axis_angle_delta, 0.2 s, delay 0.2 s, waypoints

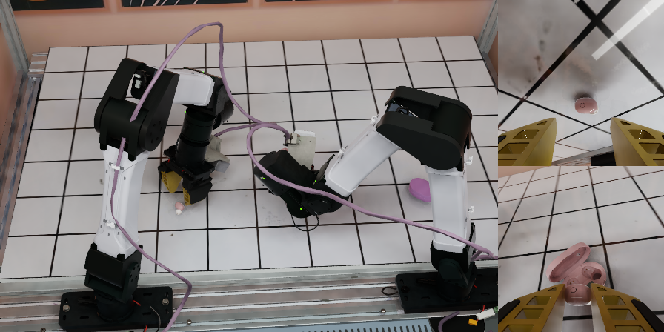R 282 -31 63, 89 2 -45, -5 -99 -16, 21. L 245 188 39, -24 26 -94, -75 -66 1, 39. Camera -672 116 1124, 67 -5 -74, -7 -100 0

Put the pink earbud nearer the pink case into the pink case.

right position: 0.9 -0.2 0.1; rotation: 0.66 -0.27 -0.70 21.9; gripper: 1.2
left position: 0.0 0.0 0.0; rotation: -0.31 -0.91 0.28 0.1; gripper: 3.8
